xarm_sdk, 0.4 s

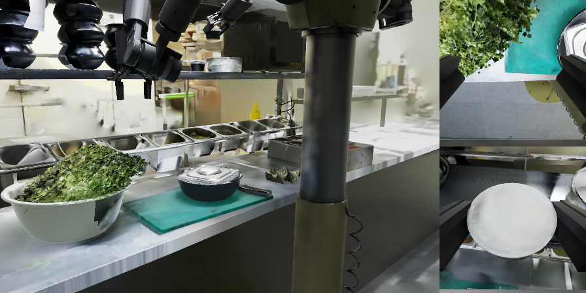R 570 -21 626, 82 13 -55, 15 -99 0, 66. L 407 420 375, 0 0 -100, 3 -100 0, 78. Camera -590 922 444, 75 -63 -19, -65 -76 0
right.set_servo_cartesian([570.4, -21.5, 625.9, -179.7, -56.4, 8.4])
right.set_gripper_position(723)
left.set_servo_cartesian([406.8, 420.3, 375.4, -179.9, 0.0, 1.5])
left.set_gripper_position(850)

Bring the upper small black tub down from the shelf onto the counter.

right.set_servo_cartesian([548.5, -49.4, 556.5, -180.8, -55.6, 3.2])
right.set_gripper_position(661)
left.set_servo_cartesian([406.7, 420.0, 375.3, -179.9, 0.1, 1.5])
